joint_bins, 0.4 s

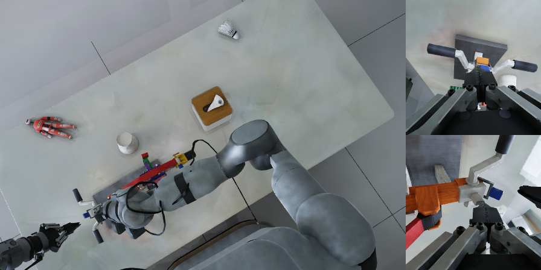R joints -14 86 -65 85 -66 1 -50, 367 272 116, 34 52 -78, -24 85 46, 0. L joints -10 -17 91 -78 131 13 -46, 349 338 120, 7 -65 -75, 95 27 -14, 0. Camera 143 0 1365, 21 -12 -97, -48 -88 0

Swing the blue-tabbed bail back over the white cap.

128 128 128 128 128 128 128 0 137 112 127 151 116 144 116 0
